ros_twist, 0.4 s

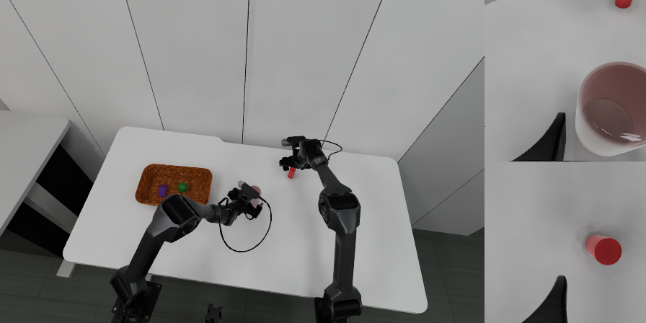R 518 -203 109, 23 5 -97, 18 -98 0, 65. L 386 -37 57, 63 -44 -64, -58 -81 -1, 87. Camera -122 -8 1079, 56 2 -83, 6 -100 2

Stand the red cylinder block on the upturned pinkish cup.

right_twist: {linear: {x: 0.009, y: -0.005, z: -0.027}, angular: {x: 0.00, y: 0.00, z: 0.00}}
right_gripper: {position: 0.064}
left_twist: {linear: {x: -0.024, y: 0.015, z: 0.014}, angular: {x: 0.00, y: 0.01, z: -0.02}}
left_gripper: {position: 0.088}
